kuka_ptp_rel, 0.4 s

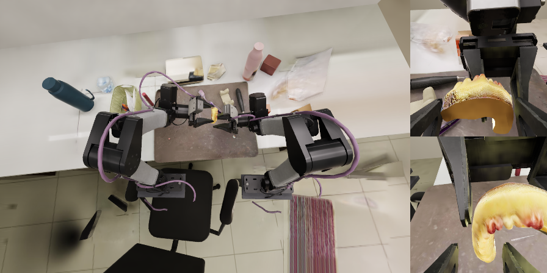R joints 12 102 31 22 -72 -44, 257 -13 103, 1 97 -24, 100 -2 -6, 35. L joints -11 100 40 12 73 48, 283 11 135, 0 -98 -22, -100 0 1, 60. Camera 27 5 748, 25 4 -97, 1 -100 -4

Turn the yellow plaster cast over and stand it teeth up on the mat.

R: PTP_REL {A1 0.15, A2 -0.11, A3 -0.50, A4 1.32, A5 0.48, A6 0.66}
R: GRIP(33.8)
L: GRIP(54.7)
